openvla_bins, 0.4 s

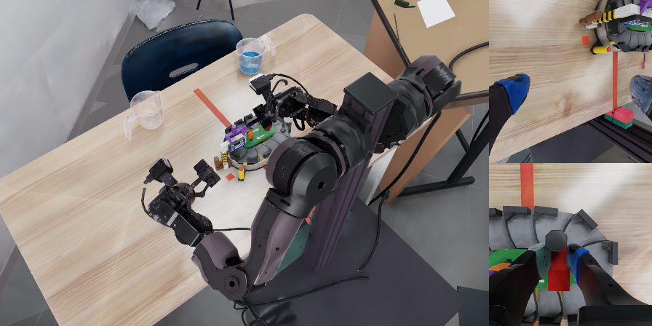R 49 -133 1275, -31 6 95, 81 -51 30, 14. L -117 56 1088, 18 -14 97, 72 -66 -23, 92. Camera 1105, 0 -53 -85

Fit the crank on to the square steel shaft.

129 129 130 129 128 127 73 128 128 128 128 128 128 255
